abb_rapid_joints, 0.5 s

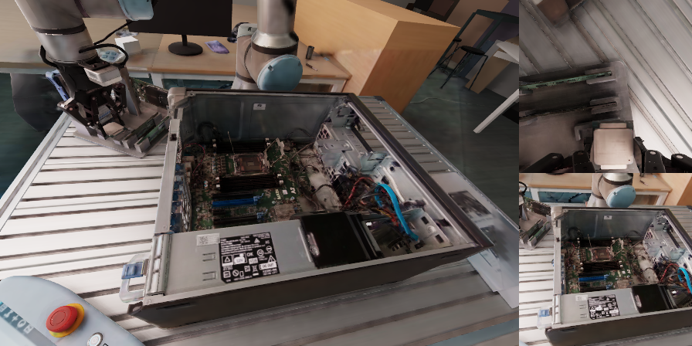R joints 10 -82 128 -136 -90 -312, 204 -398 50, 0 0 -100, 79 -61 0, 44. Camera 693 -158 410, -63 23 -75, 20 97 13
MoveAbsJ [10.3,-82.5,127.9,-136.2,-89.7,-311.8], vmax, fine, tool0;
g_MoveTo 44.2;

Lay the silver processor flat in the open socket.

MoveAbsJ [13.0,-83.7,125.7,-132.7,-89.6,-301.7], vmax, fine, tool0;
g_MoveTo 4.0;
